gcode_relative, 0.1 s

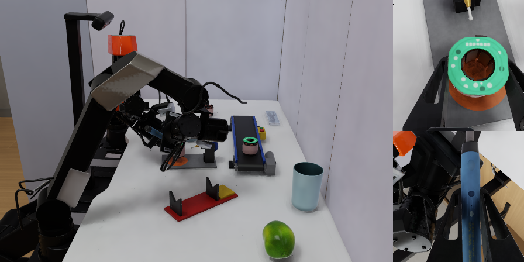R 232 -105 123, -39 77 -52, -13 -60 -79, 15. L 258 -11 47, 80 -8 -60, -11 -99 0, 43. Camera 354 -1099 573, -3 92 -40, 100 4 0

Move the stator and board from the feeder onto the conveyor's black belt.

T1 G91 G1 X0.0 Y0.0 Z0.0 A0.0 B0.0 C0.0 S0.0
T2 G91 G1 X0.1 Y-0.7 Z-3.3 A0.1 B-0.1 C0.2 S32.2
